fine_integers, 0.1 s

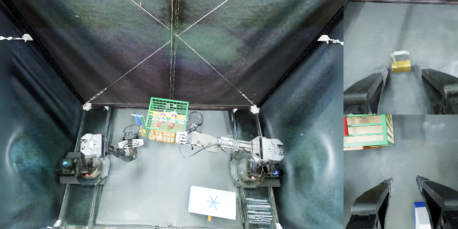R 104 -100 263, 29 -4 -96, -14 -99 0, 34. L 225 260 11, 86 15 -49, 17 -99 0, 44. Camera -216 10 1234, 44 -1 -90, 1 -100 2
10369,-9978,26275,30807,-2251,4677,3395,22530,26016,1116,-26315,-2191,-15343,4388

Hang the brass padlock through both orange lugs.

9943,-10671,25865,30609,-2138,4581,3372,22529,26019,1116,-26311,-2193,-15333,4390
